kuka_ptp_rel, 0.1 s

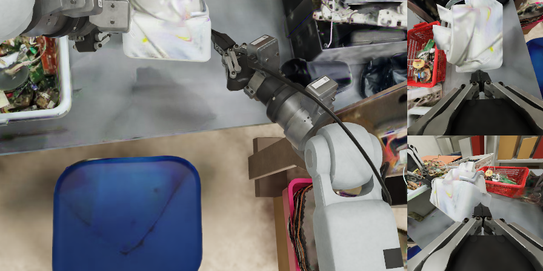R joints -56 66 24 85 19 -21 -31, 613 -159 114, 75 53 -40, 53 -84 -11, 0. L joints 10 -67 26 -73 7 29 59, 612 -9 115, 27 -44 -85, -96 -6 -27, 0. Camera 293 1 849, 19 -19 -96, -2 -98 19

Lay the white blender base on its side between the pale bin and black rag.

R: PTP_REL {A1 -0.35, A2 -0.01, A3 0.28, A4 0.80, A5 0.00, A6 -0.50, A7 0.40}
L: PTP_REL {A1 0.27, A2 0.45, A3 -0.40, A4 -0.62, A5 -0.32, A6 -0.32, A7 -0.13}
